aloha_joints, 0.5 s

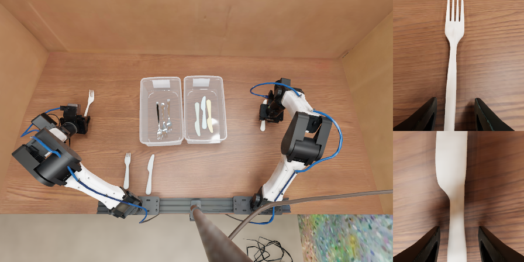R joints -11 124 86 -52 -1 -2, 388 -330 15, 0 1 -100, -18 -98 -1, 39. L joints 49 123 67 -2 38 44, 381 522 15, 73 -10 -67, -12 -99 2, 37. Camera 26 37 899, 32 -4 -95, 0 -100 4
[0.848, 2.155, 1.162, -0.032, 0.659, 0.768, 0.39, -0.187, 2.165, 1.502, -0.913, -0.012, -0.027, 0.42]

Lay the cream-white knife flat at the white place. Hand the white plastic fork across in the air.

[0.855, 2.204, 1.162, 0.021, 0.675, 0.774, 0.34, -0.180, 2.190, 1.474, -0.872, -0.012, -0.030, 0.36]
